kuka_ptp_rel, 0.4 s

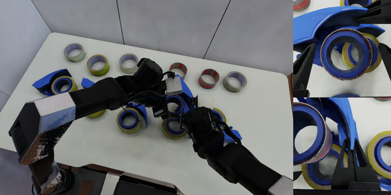R joints 47 98 -56 1 -27 25, 324 -101 121, 77 14 -62, 18 -98 -1, 4. L joints -41 113 -88 17 -21 21, 324 -30 151, 26 -73 -63, -95 -33 -1, 91. Camera 77 8 690, 41 10 -91, 23 -97 0

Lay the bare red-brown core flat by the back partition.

R: GRIP(0.0)
L: PTP_REL {A1 -0.14, A2 0.83, A3 5.26, A4 -5.48, A5 0.17, A6 -0.12}
L: GRIP(91.4)
